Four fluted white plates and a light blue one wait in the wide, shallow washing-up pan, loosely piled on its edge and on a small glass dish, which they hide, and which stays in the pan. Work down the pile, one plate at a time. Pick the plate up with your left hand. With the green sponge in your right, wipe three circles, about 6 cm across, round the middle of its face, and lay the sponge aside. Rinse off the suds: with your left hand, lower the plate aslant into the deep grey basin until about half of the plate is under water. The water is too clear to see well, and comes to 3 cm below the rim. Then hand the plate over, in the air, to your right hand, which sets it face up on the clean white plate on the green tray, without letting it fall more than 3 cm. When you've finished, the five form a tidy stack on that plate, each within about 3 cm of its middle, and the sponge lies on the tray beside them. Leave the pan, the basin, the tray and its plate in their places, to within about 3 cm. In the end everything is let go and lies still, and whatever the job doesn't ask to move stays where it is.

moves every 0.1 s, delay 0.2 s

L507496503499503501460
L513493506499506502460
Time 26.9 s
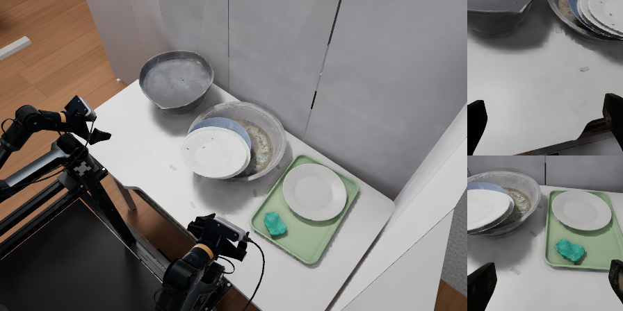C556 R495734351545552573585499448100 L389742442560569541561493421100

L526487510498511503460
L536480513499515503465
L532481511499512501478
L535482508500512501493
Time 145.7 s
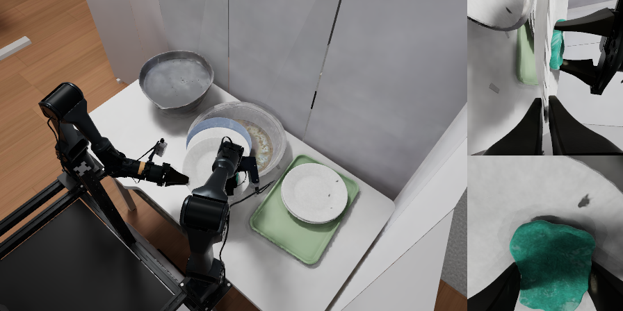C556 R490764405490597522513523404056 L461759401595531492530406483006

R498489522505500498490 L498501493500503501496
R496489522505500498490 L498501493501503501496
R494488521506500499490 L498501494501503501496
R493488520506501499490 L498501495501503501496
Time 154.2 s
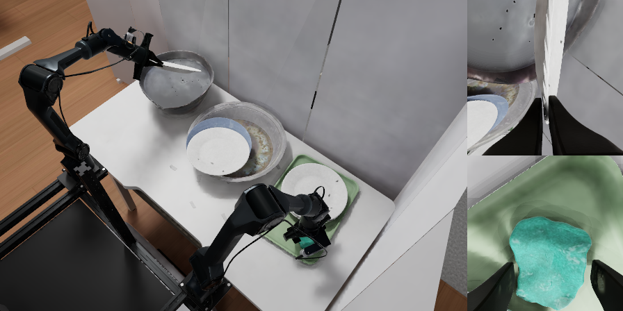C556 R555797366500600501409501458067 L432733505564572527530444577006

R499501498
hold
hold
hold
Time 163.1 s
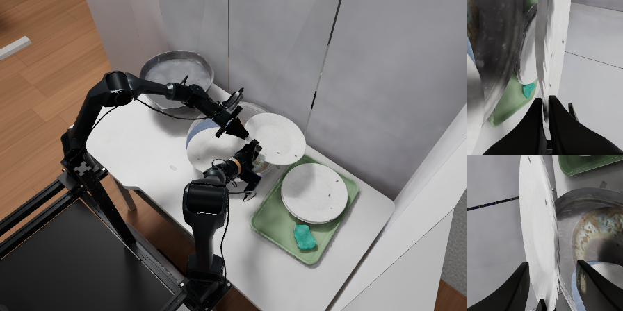C556 R517758427555546570458587476041 L509756442579541455547412501005

R503506504500500501460
R501504502500500501460
R501503501499500501475
R501502501500500501495
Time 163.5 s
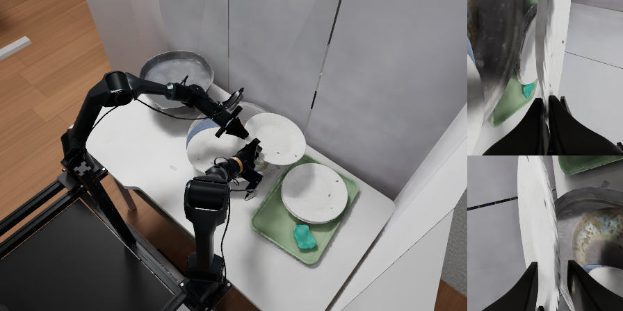C556 R518759429555546570458587475016 L509756442579541455547411501006

R501502500500500501495
R501501500500500501495
hold
hold
hold
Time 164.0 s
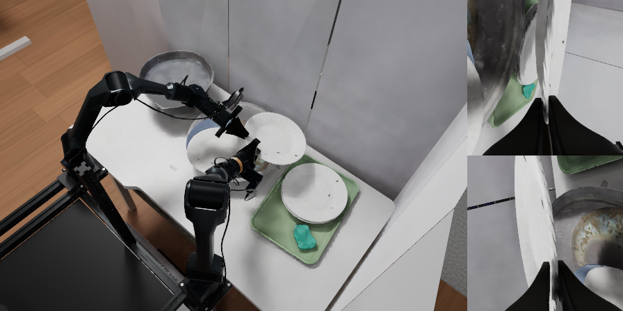C556 R518759429554547570457587475006 L509756442579541455546411500005

hold
hold
L500500499499500501526
L500501499499500501526
L500501499500500500517
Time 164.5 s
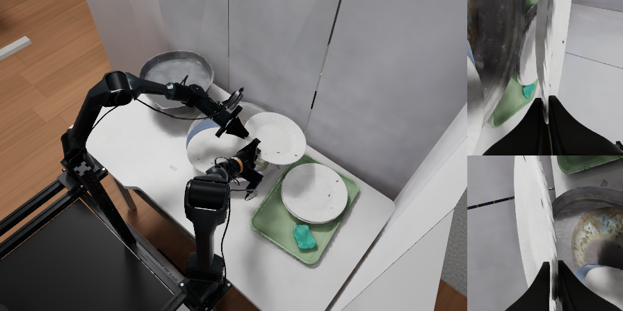C556 R518760429554547570457587475006 L509756442579541455546411500009

R500497500 L500505501
R500497500 L500506501
R500497501 L499506501
R501497500 L499506501
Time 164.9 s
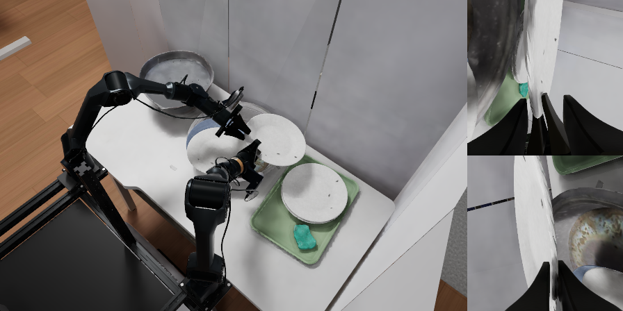C556 R518761429554548569455586475006 L509754441579540454546411501030

R501497500 L490501506
R501497500 L481497511
R505499497500501498495 L471487514504501502500
R509500493499503498495 L466479515507503503500
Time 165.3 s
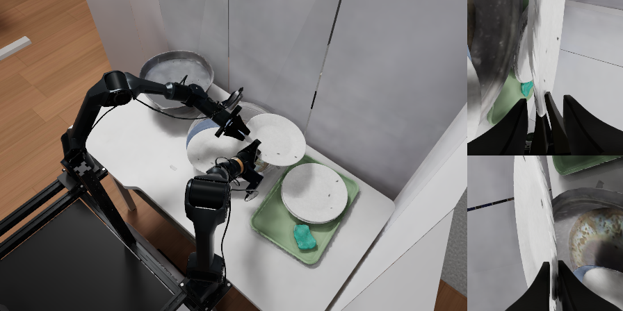C556 R518761429554548569456586475005 L508755441579541454546411501030

R509501492499503498495 L467479512509503503500
R516503485498506498495 L467480504513505506500
R522505479498508498495 L467481500517506507500
R529506472498511497495 L468481496519507508500
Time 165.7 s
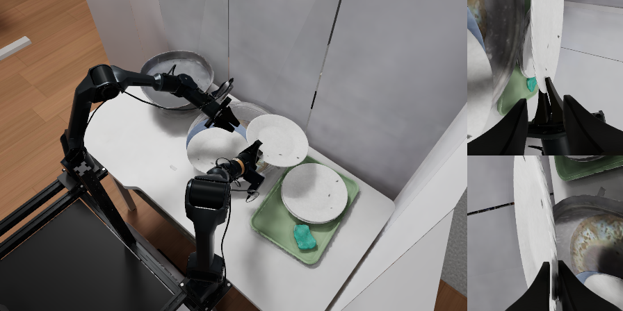C556 R521761427557547567457587475005 L498747446577546456548413491030

R533505469498513497495 L469481494520507509500
R524502477499510498495 L477489494514505507500
R524503476498510498495 L478490494515505507500
R527504473498511497495 L478487495517505507500
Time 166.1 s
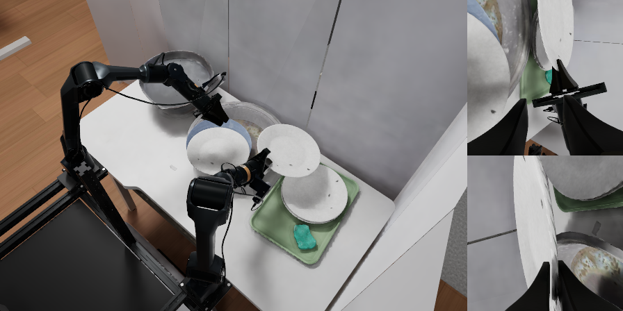C556 R529763419565547560457587477005 L489741445571559461551419472030

R521503478498508498495 L482489496514504506500
R524504475498510497495 L481486496515504505500
R526506472497511497495 L479483496517504505500
R521505477498509498495 L484485498514503504500
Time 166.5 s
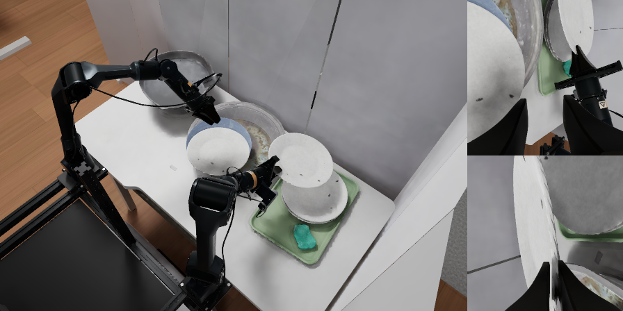C556 R537764412572547552458588479005 L483737442564569466554428456030

R522509476497509498495 L482483498515503504500
R520512478497509499495 L481484498516503505500
R516511481497508499495 L483486498515502504500
R512510485498506499495 L485486499514502503500
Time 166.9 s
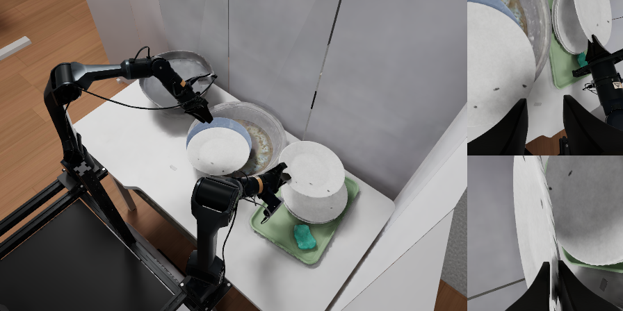C556 R544765404578545543459589481005 L477732440559577474554439442030

R508510489499504500495 L487488500512501503500
R507510490500504500495 L488488500511501503500
R505509492 L490489501510501502500
R504507494 L493491502508500501500
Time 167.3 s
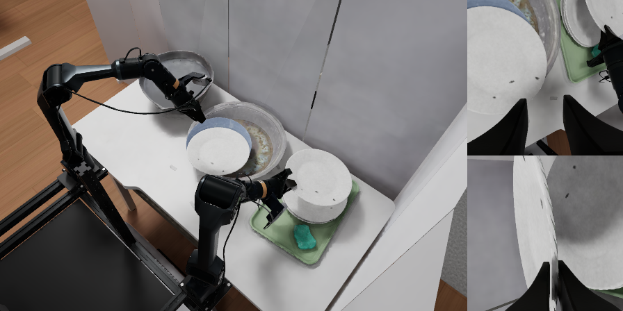C556 R548767400581545538459589482005 L471728438555582483553451431030

R502508496 L494492503507500501500
R501510498 L495492503506499501500
R500512498 L494492503506499501500
R500512498 L494491503506499500500
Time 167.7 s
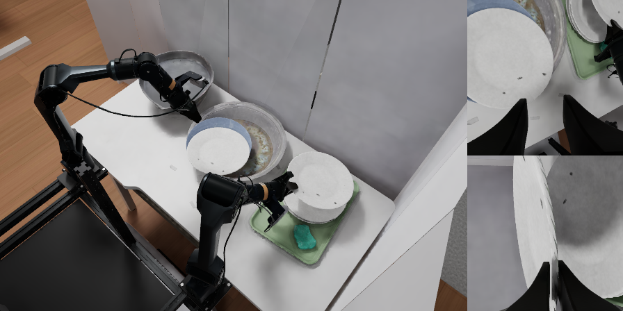C556 R549769399582545537459590482005 L468726437552585489553458426030

R500510498 L496492503505499500500
R501506498 L498494504504499499500
R501504498 L500496504503499499500
R500503497 L501496504
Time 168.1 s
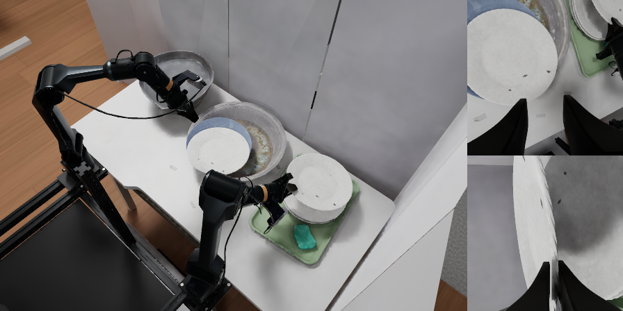C556 R549772399582545537459589482005 L467725437551586492552462424030

R500503498 L501497504
R500503498 L501497504
R500503498 L501497504
R500502498 L501497503
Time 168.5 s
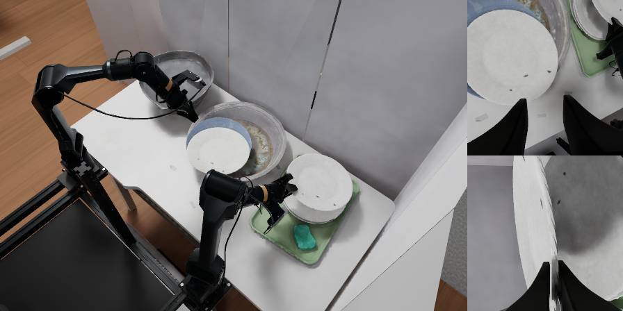C556 R549772398582545537459589482005 L466724437551586493552463424030

L501497501
L501498501
hold
hold
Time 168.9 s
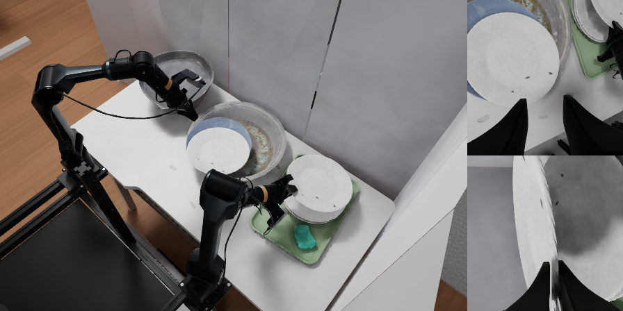C556 R549772398582545536459589483005 L466724437551586494553463424030

hold
R499506501499500501496 L502502499498498499491
R498511502498500502496 L503504498497497497491
R497514502498500503496 L503509496495495496495
R497513503 L503514494493493495500
R499511504 L503518492491491494500
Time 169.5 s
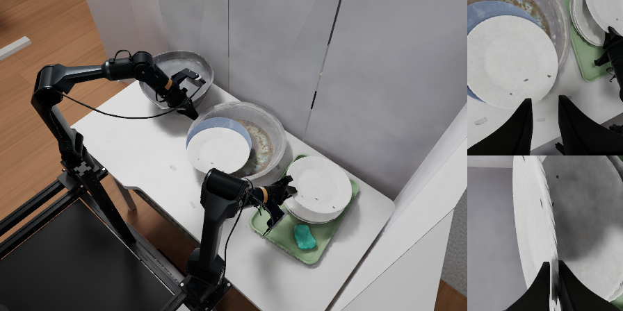C556 R549775397581547535458588481005 L467724438553584495554461425022

R500510504 L504519490489490493500
R500505504 L505519489488490492500
R500500504 L505519489488490492500
R500498504501500500517 L505519489489489492500
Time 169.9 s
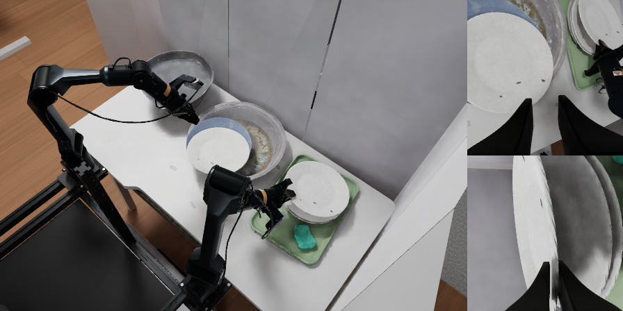C556 R548780397580549534455587480005 L468729436560580494558452434021

R501498504501500500517 L504518490489489492500
R500498504501500500512 L504518490489489492500
R500499503 L503518490489489492500
R493499500 L503518490489489492500
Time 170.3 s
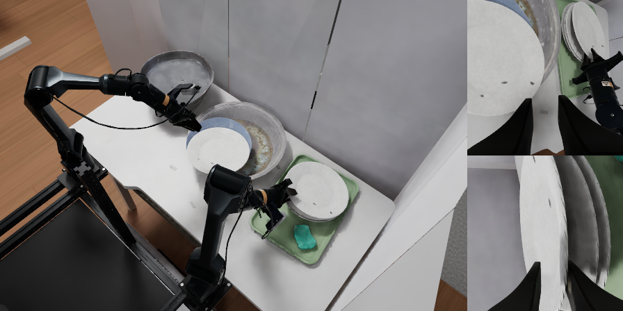C556 R548779397581548534456588480021 L469735433568573493560439449021

R485500496 L502518491489488492500
R477497491499500500540 L502518492489488492500
R473493486499500501540 L501518492489488492500
R477490486494495500540 L501517492489488493500
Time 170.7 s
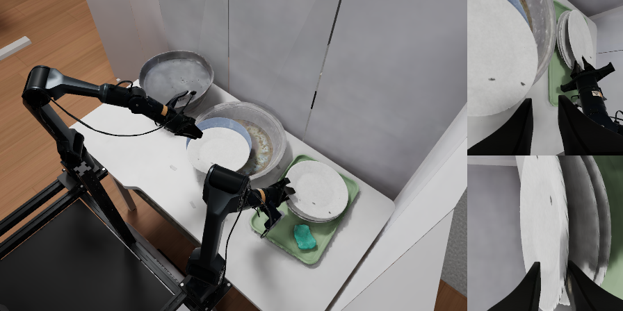C556 R546779398580548535457588480028 L470740430574567494560430461021

R482491489489490500523 L500518491490487493500
R487494493484486499510 L500519492491487494500
R489499495482483500500 L499522492491487494500
R491502496481481500500 L498523493491486495500
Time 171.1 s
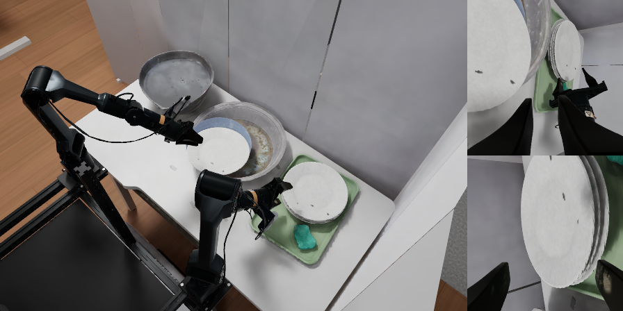C556 R540774395580547538460588474076 L471744427581558497556420477021

R493503497481481500500 L498522493491486495500
R494504497480480500500 L497522493491487495500
R494504497480480499500 L496521493491486495500
R495504498481480499500 L495521493491486495500
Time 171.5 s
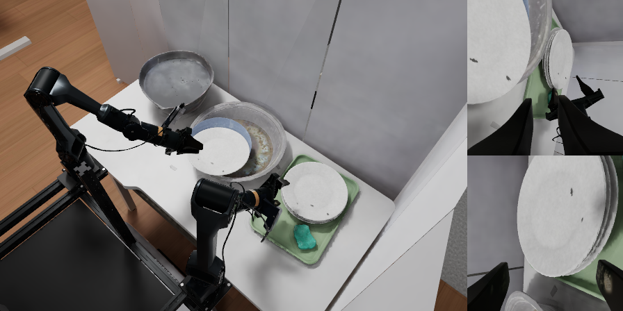C556 R538772396573553543469582451077 L471749424586552504552415493021

R496503499482480499500 L494521494492486496500
R497502499482479499500 L493522495492485496500
R497501499483479499500 L492522495492485496500
R497501499483479499500 L492522495493485496500
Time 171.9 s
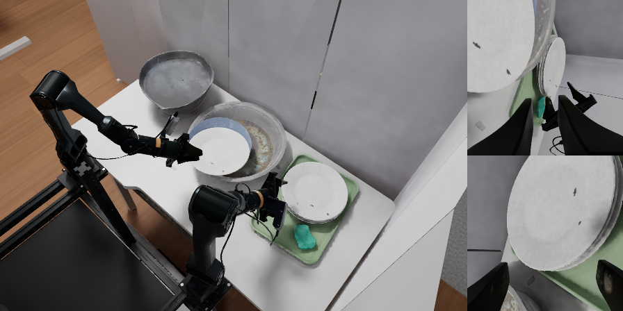C556 R538773395565561546483571431077 L470753420588546511545411508021

R497501499483479499500 L492522496493485496500
R498502498483479498500 L491523497493485496500
R498502497483479498500 L491523497493485496500
R498502496484478499500 L492524499494485495500
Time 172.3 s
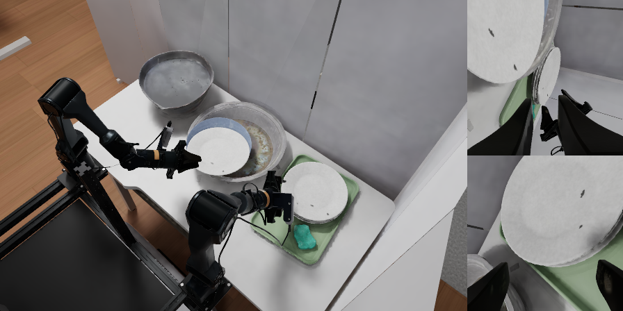C556 R539773395556568548500557418077 L469758417589541521536410523021

R498501495484478499500 L493524500495486495500
R498502494485478499500 L497523503496488496500
R498502494485478499500 L500522505497490496500
R499502493485478499500 L503520510498493498500
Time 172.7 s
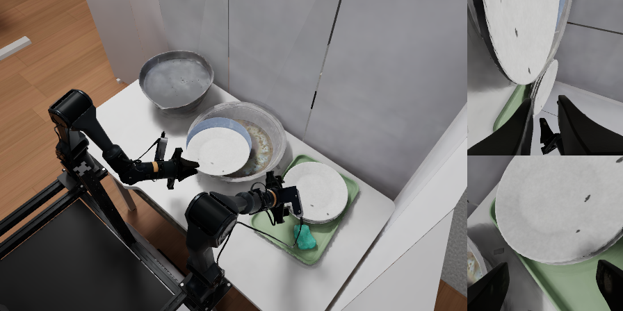C556 R540773393546575547524541412077 L467765415587537532525410535021

R499502492485477499500 L504518513500496499500
R499503491486477499500 L503513511
R499504490486477500500 L501508507
R499505490487478500500 L500505504
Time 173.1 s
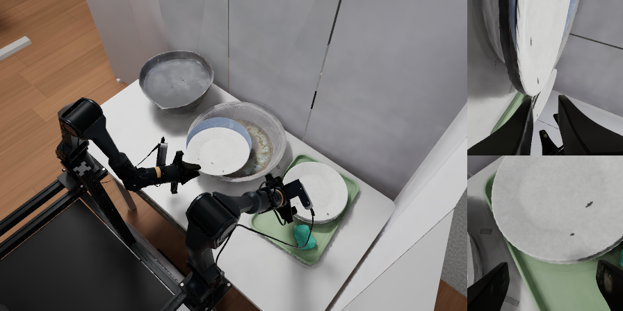C556 R541773391538581545543528414077 L468769417586536536521410539021

R499506489486478501500 L499504503
R499507488486477501500 L499504503
R499508487486477501500 L499505503
R499508487487478501500 L499504503
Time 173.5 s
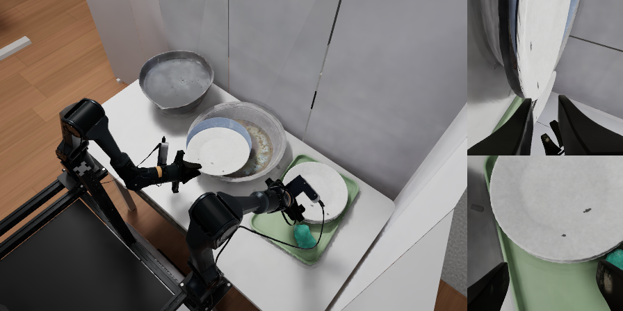C556 R543772389530585542563515424077 L468770418586535536520410539021

R498507488489480502500 L499503502
R498507489490483502500 L499501501
R497506489491485503500
R497506489492486503500
